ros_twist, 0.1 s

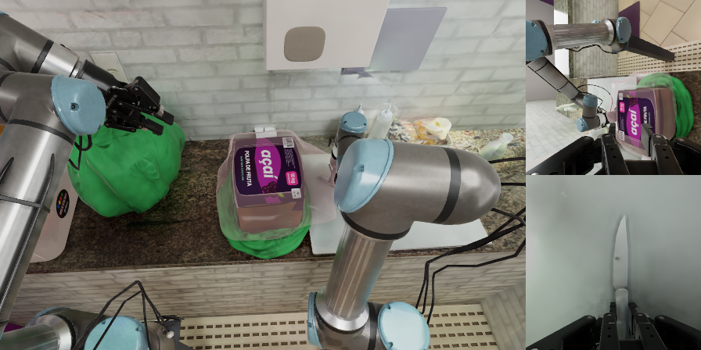R 518 -288 24, -1 0 -100, -85 52 0, 18. L 364 183 515, 0 -71 -71, 1 71 -71, 36. Camera -91 -1 981, 56 -2 -83, -5 -100 0

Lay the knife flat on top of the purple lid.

right_twist: {linear: {x: -0.024, y: 0.022, z: 0.166}, angular: {x: 0.00, y: 0.01, z: -0.06}}
right_gripper: {position: 0.000}
left_twist: {linear: {x: 0.000, y: 0.000, z: 0.000}, angular: {x: 0.00, y: 0.00, z: 0.00}}
left_gripper: {position: 0.036}
